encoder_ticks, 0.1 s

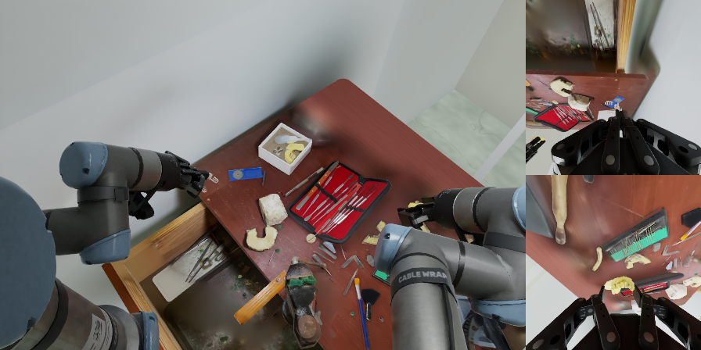R joints -58 -133 -78 -34 111 143, 720 92 106, 15 51 -85, -96 29 0, 58. L joints -34 -89 -152 -4 58 228, 434 450 100, 64 0 -77, 0 100 0, 4. Camera 222 0 851, 35 41 -84, 76 -66 0
1384,539,1158,1664,3307,3670,58,1657,1041,313,2005,2710,4639,4

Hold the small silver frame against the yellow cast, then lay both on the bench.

1422,527,1175,1646,3319,3639,19,1655,1042,313,2006,2709,4638,0
